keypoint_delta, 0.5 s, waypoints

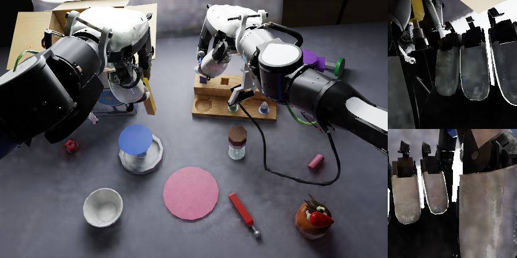R -34 617 469, -87 49 5, -6 0 -100, 12, tips 40 89 65, 43 52 70, 22 73 5, 37 71 -9, 48 71 -25. L -113 509 351, 70 72 -5, 7 0 100, 11, tips 45 -89 67, 44 -51 70, 22 -72 11, 34 -72 -3, 47 -70 -18. Camera 712, -7 88 47, 100 8 0

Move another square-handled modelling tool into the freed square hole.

R501463501497497494498497513t500500500 L500500500498500490499500510t500500500i500500500
